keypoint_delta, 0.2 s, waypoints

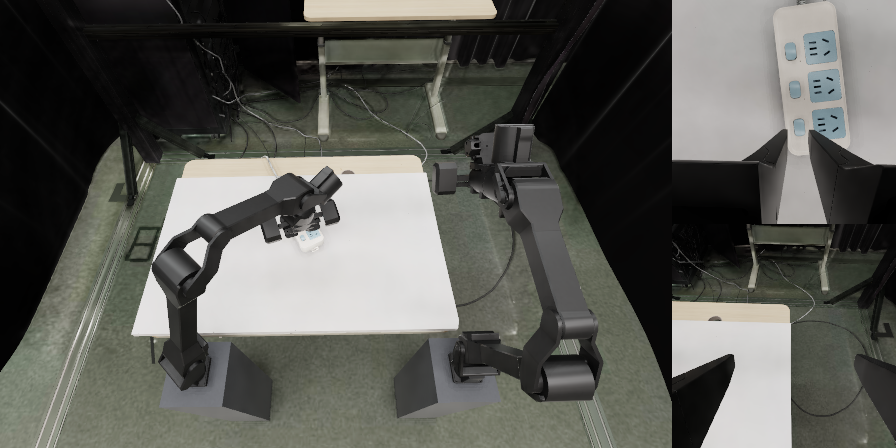R 279 584 494, -3 65 76, 100 -1 5, 86. L -99 781 471, -13 94 30, 94 2 34, 15. Camera 871, 0 85 53, 100 1 0

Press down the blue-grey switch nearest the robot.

R500500500 L501512504485500494513500505
